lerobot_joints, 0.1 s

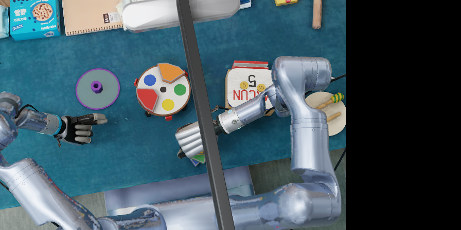R joints 84 -78 -30 -90 -116 67 -19, 228 -47 98, 3 2 -100, -44 90 1, 55, tips -12 94 129, -22 136 148, -29 85 92, -45 83 82, -60 78 70. L joints -66 -68 22 -65 155 51 146, 340 199 117, 25 -97 0, 2 0 -100, 26, tips -3 94 114, 16 116 143, 19 66 66, 34 65 59, 50 71 53. Camera -5 43 1221, 28 -4 -96, -15 -99 0
{"right_j1.pos": 84.3, "right_j2.pos": -78.0, "right_j3.pos": -30.4, "right_j4.pos": -90.1, "right_j5.pos": -116.4, "right_j6.pos": 67.2, "right_j7.pos": -19.4, "right_grip.pos": 58, "right_thumb_x.pos": -11.6, "right_thumb_y.pos": 93.6, "right_thumb_z.pos": 129.5, "right_index_x.pos": -22.3, "right_index_y.pos": 136.5, "right_index_z.pos": 147.8, "right_middle_x.pos": -29.5, "right_middle_y.pos": 84.8, "right_middle_z.pos": 92.1, "right_ring_x.pos": -45.0, "right_ring_y.pos": 82.8, "right_ring_z.pos": 82.0, "right_little_x.pos": -60.0, "right_little_y.pos": 77.9, "right_little_z.pos": 70.3, "left_j1.pos": -66.3, "left_j2.pos": -67.9, "left_j3.pos": 22.5, "left_j4.pos": -64.7, "left_j5.pos": 155.4, "left_j6.pos": 50.9, "left_j7.pos": 145.8, "left_grip.pos": 27, "left_thumb_x.pos": -2.6, "left_thumb_y.pos": 93.8, "left_thumb_z.pos": 113.9, "left_index_x.pos": 16.1, "left_index_y.pos": 115.8, "left_index_z.pos": 142.9, "left_middle_x.pos": 18.7, "left_middle_y.pos": 65.5, "left_middle_z.pos": 66.3, "left_ring_x.pos": 33.8, "left_ring_y.pos": 65.5, "left_ring_z.pos": 59.1, "left_little_x.pos": 49.9, "left_little_y.pos": 71.2, "left_little_z.pos": 53.2}

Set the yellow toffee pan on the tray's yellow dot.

{"right_j1.pos": 82.6, "right_j2.pos": -72.5, "right_j3.pos": -26.2, "right_j4.pos": -102.4, "right_j5.pos": -105.1, "right_j6.pos": 60.4, "right_j7.pos": -27.7, "right_grip.pos": 43, "right_thumb_x.pos": -11.7, "right_thumb_y.pos": 93.1, "right_thumb_z.pos": 130.0, "right_index_x.pos": -22.3, "right_index_y.pos": 136.7, "right_index_z.pos": 147.8, "right_middle_x.pos": -29.5, "right_middle_y.pos": 84.8, "right_middle_z.pos": 92.1, "right_ring_x.pos": -45.0, "right_ring_y.pos": 82.8, "right_ring_z.pos": 82.0, "right_little_x.pos": -60.0, "right_little_y.pos": 77.9, "right_little_z.pos": 70.3, "left_j1.pos": -66.3, "left_j2.pos": -67.9, "left_j3.pos": 22.5, "left_j4.pos": -64.7, "left_j5.pos": 155.4, "left_j6.pos": 50.9, "left_j7.pos": 145.8, "left_grip.pos": 33, "left_thumb_x.pos": -2.6, "left_thumb_y.pos": 94.1, "left_thumb_z.pos": 113.4, "left_index_x.pos": 16.2, "left_index_y.pos": 115.1, "left_index_z.pos": 142.7, "left_middle_x.pos": 18.7, "left_middle_y.pos": 65.5, "left_middle_z.pos": 66.3, "left_ring_x.pos": 33.8, "left_ring_y.pos": 65.5, "left_ring_z.pos": 59.1, "left_little_x.pos": 49.9, "left_little_y.pos": 71.2, "left_little_z.pos": 53.2}
